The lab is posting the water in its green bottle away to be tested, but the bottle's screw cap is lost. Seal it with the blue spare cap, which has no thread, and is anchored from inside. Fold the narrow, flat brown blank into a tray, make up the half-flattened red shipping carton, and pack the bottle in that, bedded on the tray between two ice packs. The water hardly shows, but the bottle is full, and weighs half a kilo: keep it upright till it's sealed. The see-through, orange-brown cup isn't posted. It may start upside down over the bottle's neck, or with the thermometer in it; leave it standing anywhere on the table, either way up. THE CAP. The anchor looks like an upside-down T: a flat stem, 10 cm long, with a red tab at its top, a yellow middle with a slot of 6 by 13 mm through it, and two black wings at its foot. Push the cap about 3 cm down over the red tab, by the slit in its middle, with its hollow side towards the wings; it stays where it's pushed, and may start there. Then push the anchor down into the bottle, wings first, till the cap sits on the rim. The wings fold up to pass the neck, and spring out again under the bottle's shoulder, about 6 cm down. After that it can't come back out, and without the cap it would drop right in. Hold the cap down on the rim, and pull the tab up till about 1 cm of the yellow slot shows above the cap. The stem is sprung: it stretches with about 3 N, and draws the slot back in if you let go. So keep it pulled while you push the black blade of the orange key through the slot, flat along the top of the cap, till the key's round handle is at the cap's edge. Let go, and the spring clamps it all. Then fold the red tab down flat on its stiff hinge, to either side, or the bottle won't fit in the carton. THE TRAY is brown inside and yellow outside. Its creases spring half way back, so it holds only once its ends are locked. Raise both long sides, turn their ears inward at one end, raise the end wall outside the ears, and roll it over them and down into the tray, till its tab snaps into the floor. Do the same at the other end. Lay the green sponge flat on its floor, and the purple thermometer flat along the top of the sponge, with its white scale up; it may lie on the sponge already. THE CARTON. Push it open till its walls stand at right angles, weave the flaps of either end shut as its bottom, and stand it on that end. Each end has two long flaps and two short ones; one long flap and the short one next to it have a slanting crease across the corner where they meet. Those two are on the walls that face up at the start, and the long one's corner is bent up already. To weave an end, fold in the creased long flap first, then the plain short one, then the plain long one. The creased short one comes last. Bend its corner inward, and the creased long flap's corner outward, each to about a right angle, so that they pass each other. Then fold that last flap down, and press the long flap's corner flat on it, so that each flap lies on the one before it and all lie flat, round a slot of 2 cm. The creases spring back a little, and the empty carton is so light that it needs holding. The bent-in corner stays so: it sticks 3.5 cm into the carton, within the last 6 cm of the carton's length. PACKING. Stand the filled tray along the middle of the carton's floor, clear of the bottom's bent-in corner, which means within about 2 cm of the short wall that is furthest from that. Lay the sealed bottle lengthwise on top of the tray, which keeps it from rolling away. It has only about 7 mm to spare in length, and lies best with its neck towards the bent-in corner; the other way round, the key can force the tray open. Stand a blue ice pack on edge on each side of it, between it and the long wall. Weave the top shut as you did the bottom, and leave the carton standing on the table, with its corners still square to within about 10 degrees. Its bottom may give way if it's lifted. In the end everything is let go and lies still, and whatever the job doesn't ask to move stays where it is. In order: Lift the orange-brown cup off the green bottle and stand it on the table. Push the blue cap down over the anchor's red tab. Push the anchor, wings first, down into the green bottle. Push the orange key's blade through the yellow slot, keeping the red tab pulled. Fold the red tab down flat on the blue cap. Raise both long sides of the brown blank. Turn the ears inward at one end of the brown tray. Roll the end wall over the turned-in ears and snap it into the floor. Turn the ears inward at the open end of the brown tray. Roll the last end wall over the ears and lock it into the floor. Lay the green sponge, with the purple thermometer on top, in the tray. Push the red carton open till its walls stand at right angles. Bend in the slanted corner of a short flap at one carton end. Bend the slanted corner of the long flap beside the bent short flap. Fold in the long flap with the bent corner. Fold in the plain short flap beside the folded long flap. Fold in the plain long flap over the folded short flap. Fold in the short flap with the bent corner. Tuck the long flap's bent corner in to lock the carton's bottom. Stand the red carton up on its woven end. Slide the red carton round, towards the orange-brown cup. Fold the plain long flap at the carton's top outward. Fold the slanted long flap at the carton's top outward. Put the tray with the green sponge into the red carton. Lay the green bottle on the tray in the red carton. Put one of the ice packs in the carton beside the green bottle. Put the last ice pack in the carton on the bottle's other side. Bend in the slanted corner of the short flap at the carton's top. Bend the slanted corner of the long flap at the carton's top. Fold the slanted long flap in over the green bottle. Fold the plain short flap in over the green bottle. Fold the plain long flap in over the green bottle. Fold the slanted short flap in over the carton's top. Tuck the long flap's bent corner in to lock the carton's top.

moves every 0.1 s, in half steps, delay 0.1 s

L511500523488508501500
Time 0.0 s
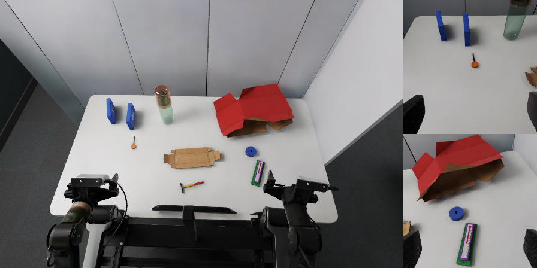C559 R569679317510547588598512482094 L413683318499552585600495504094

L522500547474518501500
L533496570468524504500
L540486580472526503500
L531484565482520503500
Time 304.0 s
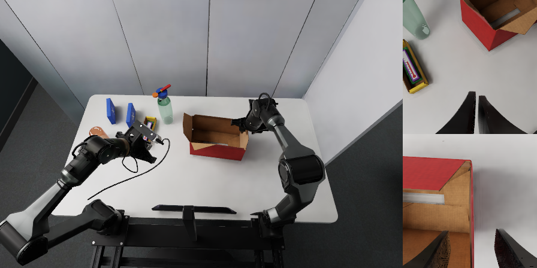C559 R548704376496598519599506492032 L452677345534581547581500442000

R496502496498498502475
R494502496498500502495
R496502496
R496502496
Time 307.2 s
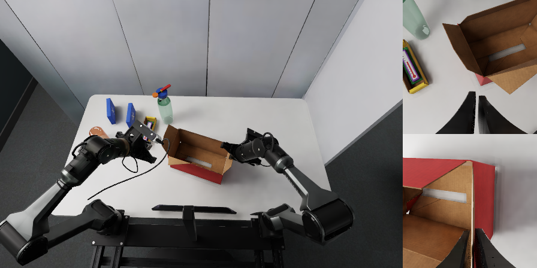C559 R528704344467590526587540472003 L452677345534581547581500442000

R453486446511516511498
R453486448510516509498
R458486454510516508498
R469486472510512506498
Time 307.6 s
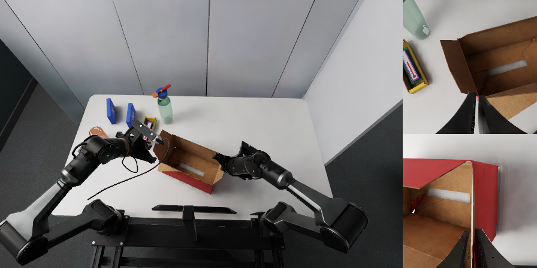C559 R519704333465588530583545466003 L452677345534581547581500442000

R473486477510510506498
R475486479508508506498
R475486481508506508498
R479486487508506508498
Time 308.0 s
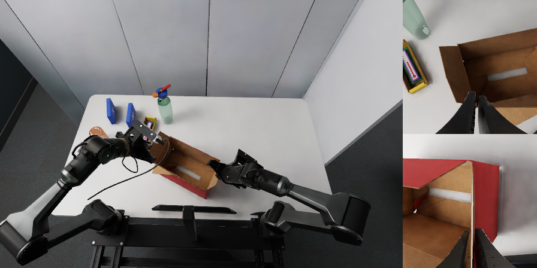C559 R515704327466588534580546461003 L452677345534581547581500442000

R484486491508504506498
R486486495506502506498
R494492502506500504498
R498496508506500502498
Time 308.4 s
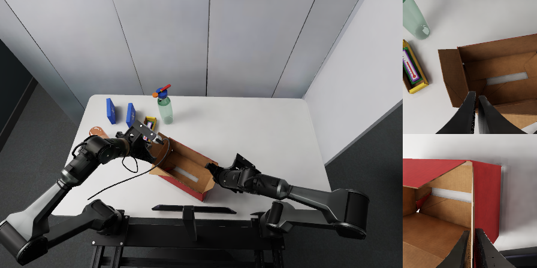C559 R513704325465587536577548459003 L452677345534581547581500442000

R501500512506498502498
R503502516508498502498
R501502514508498502498
R503500512506498500498
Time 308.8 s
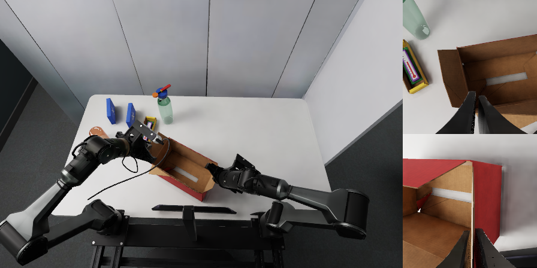C559 R512705325464586536577550459003 L452677345534581547581500442000

R504500510
R504500508
R504500508
R504500508
R504500508
R504500508
R504500508
R504500508
R504500506
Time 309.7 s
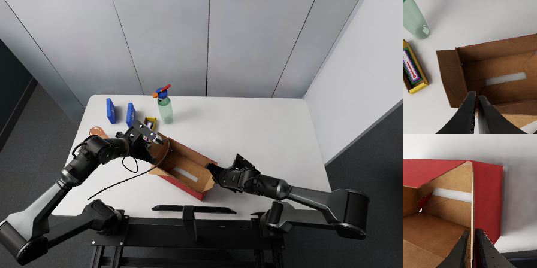C559 R512705325463585537577550460003 L452677345534581547581500442000

R504500504
R504500504
R502500504
R502500504
R504500502
R502498502
R502498502
R502500502
R502500502
R502498502
R502500502
L526518501498508502500
L550534502496514502500
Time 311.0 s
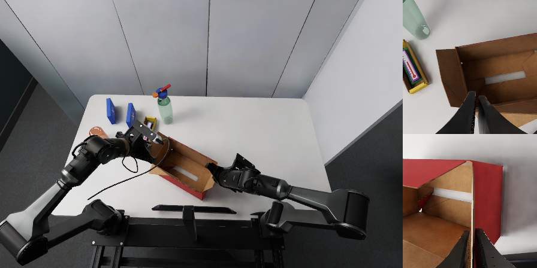C559 R512705326463585537577550461003 L453677344535581547581500441000

R502500502 L568550503494520504500
R502498502 L570562503494520504500
L570570501492518506500
L570568499492518506500
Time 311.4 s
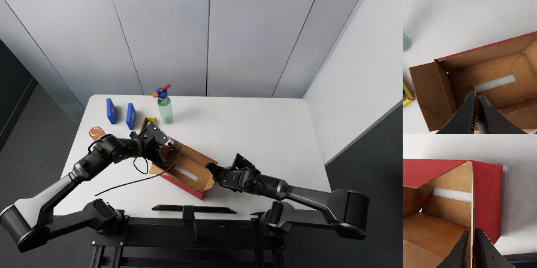C559 R512705326463585538577550461003 L464682345540581543574500432000

L570564499494518506500
L570564499496516504500
L570566499496516504500
L566570505496512504500
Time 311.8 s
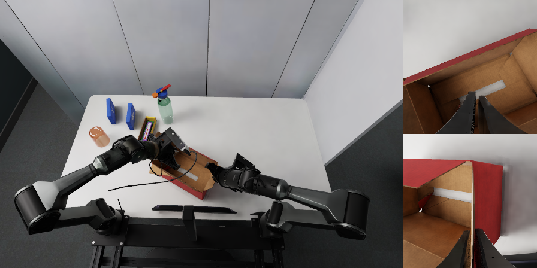C559 R512705326463585538577550461003 L476691345543582537566500425000

L563574511498510504500
L549562512498508502500
L537560524500502500500
L528564535502498498500
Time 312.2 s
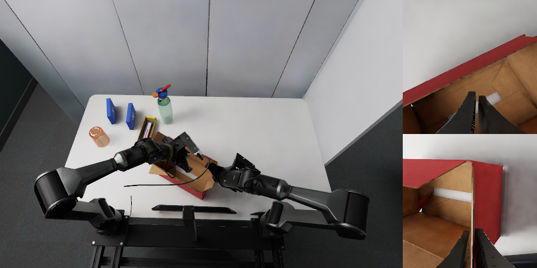C559 R512705326463585538577550461003 L486700347544583535561500421000

L528544545496494504500
L526520549491492510500
L529502557489490511500
L527498563492490508500
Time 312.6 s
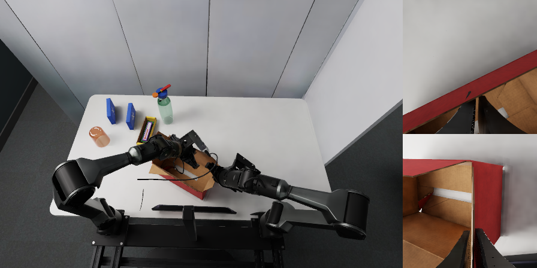C559 R512705326464585538577550461003 L492705353543584534562500422000

L525514563494490506500
L525528561494492504500
L519546553494492506500
L512560543492494508500
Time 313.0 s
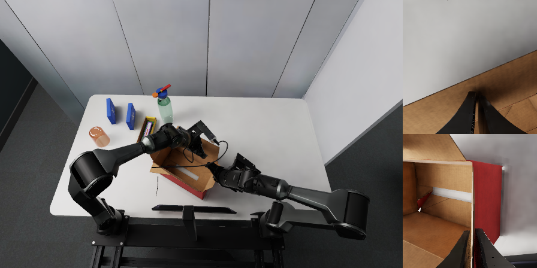C559 R513705326464585538577550460003 L498706363539586533565500424000

L503570528491496512500
L497574516489496513500
L488512505491498510500
L482454493492498508500
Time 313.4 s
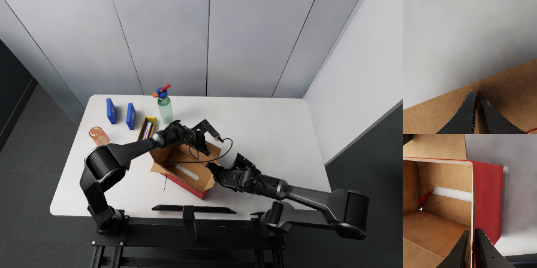C559 R513705326464585538577550460002 L501712367537587532566500425000

L466446468491500510500
L459444448494504506500
L457456440496504504500
L452478428496506506500
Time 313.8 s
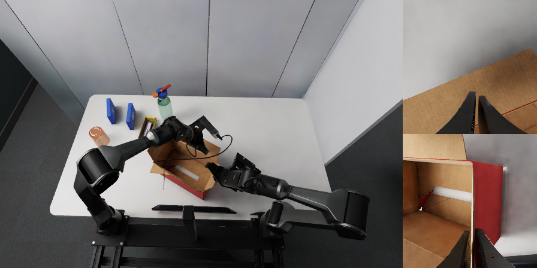C559 R513705326464585538578550462002 L498703363535589530565500424000

L450492418494508506500
L448498414494510506500
L450496414496510504500
L450494414498512502500
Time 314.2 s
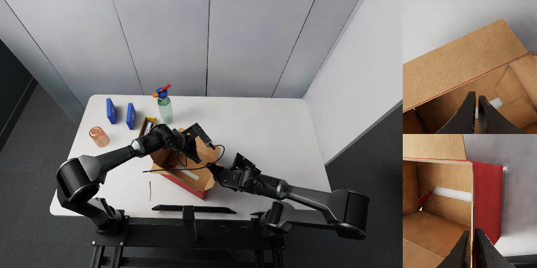C559 R513705326464585538578550462002 L491698351536589528562500421000

L450494414498512502500
L452496416500514500500
L452496416500516498500
L450496416502516498500
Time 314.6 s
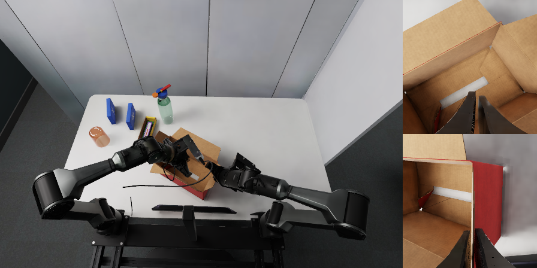C559 R513705326464585538578550461002 L485695338541587527555500417000

L459520432496514506500
L467548448493510514500
L474572463487506523500
L475580473485504527500
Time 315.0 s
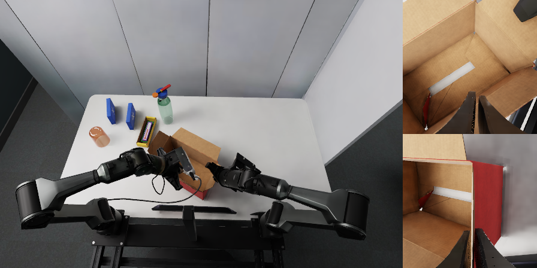C559 R513705326464585538577550461002 L480696328542588523549500413000

L470574465487506527500
L462568454489510523500
L460570450487510525500
L460578454485508529500
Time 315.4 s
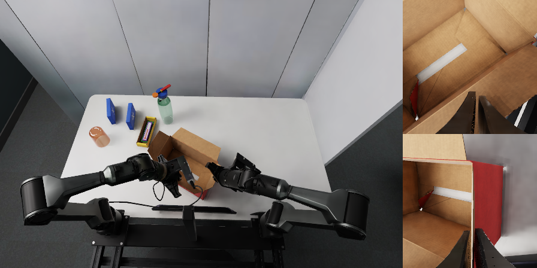C559 R513705326464585538577550461002 L477705323535592517545500411000

L468578470485506531500
L473584477484502535500
L477538487493500516500
L482486493502498496500
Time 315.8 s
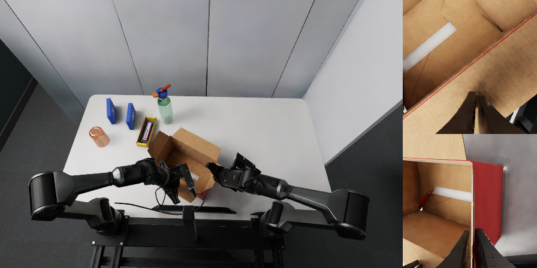C559 R513705326464585538577550461003 L476713319526596512542500409000

L484454497507498484500
L490432502511496475500
L490456502505496486500
L488484501
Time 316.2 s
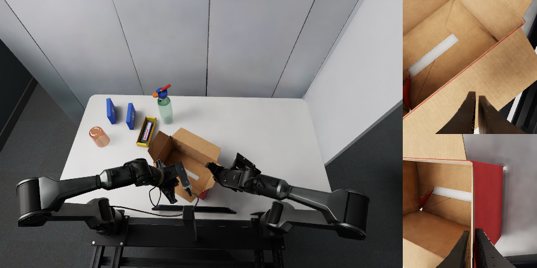C559 R513705326464585538577550461003 L476705319536592517542500409000

L488504499
L488506499
L488506499
L488506499
L490506498
L490506498
L488506499
L490506498
L490506498
L490506498
L490506498
L483506519506510510500
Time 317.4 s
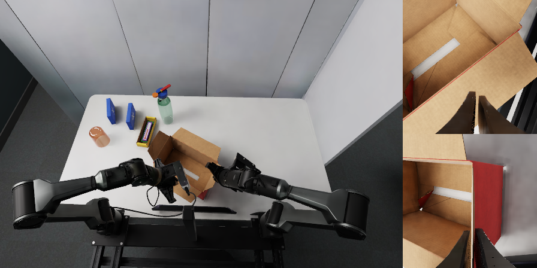C559 R513705326464585538577550461003 L475703319538591518542500409000

L480502539515524515500
L479500555523536517500
L483500559525540519500
L483502559525542519500
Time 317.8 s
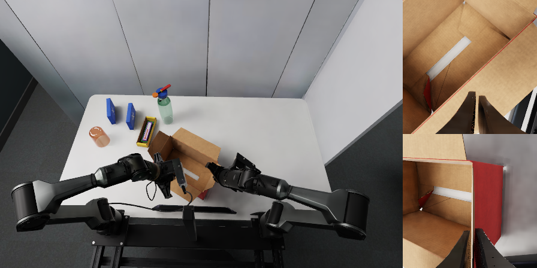C559 R513705326464585538577550461003 L472702325535591521531510405000

L483502559523542517500
L483502559523542517500
L485502557523544519500
L487502555521542519500
